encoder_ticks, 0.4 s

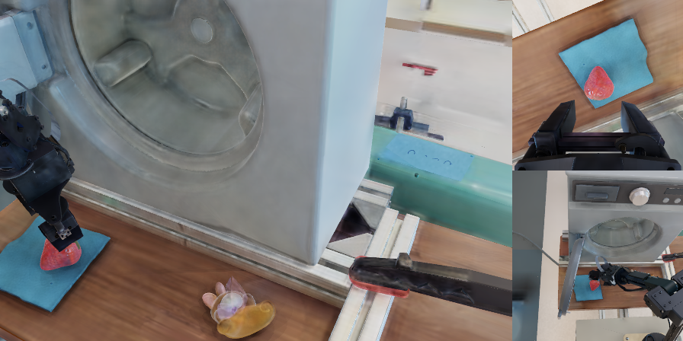R joints 30 17 40 4 19 46, 253 147 82, 18 11 -98, 32 93 17, 48. Camera 54 -212 433, 66 38 -64, 48 -88 -3
2388,2245,2499,2093,2267,2572,48

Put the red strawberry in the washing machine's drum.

2398,2250,2499,2089,2263,2582,48
